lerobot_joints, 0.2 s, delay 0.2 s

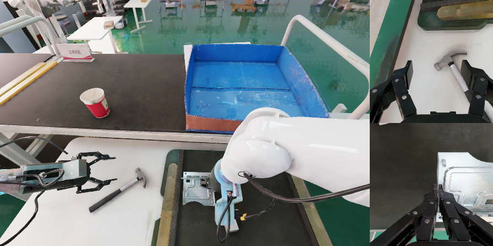R joints 107 -74 -95 80 -103 -76 -24, 470 -106 107, 21 4 -98, 4 100 5, 2. L joints -76 35 46 -45 65 71 29, 525 251 171, 45 -61 -65, -88 -17 -44, 69. Camera 242 -20 696, 69 2 -72, -1 -100 -3
{"right_j1.pos": 107.3, "right_j2.pos": -74.2, "right_j3.pos": -95.3, "right_j4.pos": 79.7, "right_j5.pos": -103.5, "right_j6.pos": -75.6, "right_j7.pos": -23.7, "right_grip.pos": 2, "left_j1.pos": -76.0, "left_j2.pos": 35.2, "left_j3.pos": 46.1, "left_j4.pos": -45.4, "left_j5.pos": 64.6, "left_j6.pos": 71.3, "left_j7.pos": 28.9, "left_grip.pos": 73}

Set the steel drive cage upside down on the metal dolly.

{"right_j1.pos": 101.3, "right_j2.pos": -55.0, "right_j3.pos": -87.8, "right_j4.pos": 79.9, "right_j5.pos": -95.7, "right_j6.pos": -62.7, "right_j7.pos": -39.5, "right_grip.pos": 0, "left_j1.pos": -80.3, "left_j2.pos": 39.5, "left_j3.pos": 48.7, "left_j4.pos": -41.3, "left_j5.pos": 63.4, "left_j6.pos": 77.5, "left_j7.pos": 15.4, "left_grip.pos": 74}
